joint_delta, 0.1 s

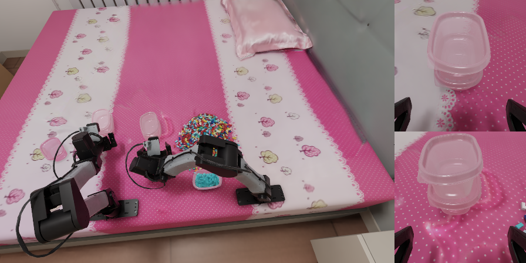R joints 77 126 79 -3 59 47, 250 133 132, 91 12 -40, 13 -99 -2, 98. L joints 15 64 17 17 4 3, 314 383 153, 84 15 -51, 18 -98 0, 98. Camera -183 -38 919, 53 -3 -85, -9 -100 -2

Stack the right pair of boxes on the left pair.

R508531533505532493500
